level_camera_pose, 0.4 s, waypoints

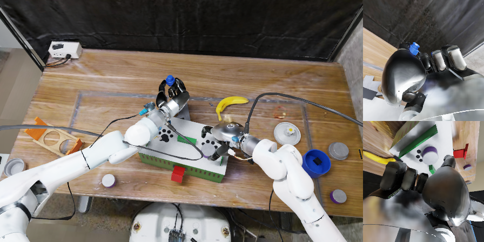R 96 855 338, -33 94 -6, 20 0 -98, 72, tips -36 -121 242, -34 -206 242, -7 -144 142, 13 -146 137, 32 -150 128. L -43 803 582, -23 -1 97, 97 -1 23, 29, tips -33 150 231, -35 190 233, -12 153 144, 5 159 133, 24 162 123. Camera 1038, 0 89 46, 100 0 0
R524714334467594494520500402072t500500500i500500500m500500500r500500500l500500500 L489701395477499597597499523029t500500500i500500500m500500500r500500500l500500500

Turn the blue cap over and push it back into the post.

R524714334467594494520500402074t500499500i500501500 L490701395477499597597499523039
